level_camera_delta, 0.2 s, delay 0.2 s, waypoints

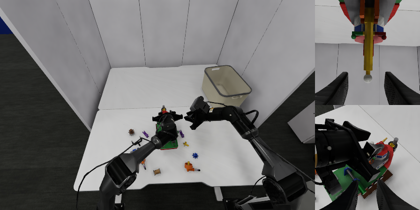R 139 586 419, -63 66 41, 55 1 83, 24. L 34 664 500, -5 51 86, -100 2 -7, 45. Camera 929, -2 76 65, 100 3 0

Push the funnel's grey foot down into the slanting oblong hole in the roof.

R500499500500500500501 L467460475503485469501
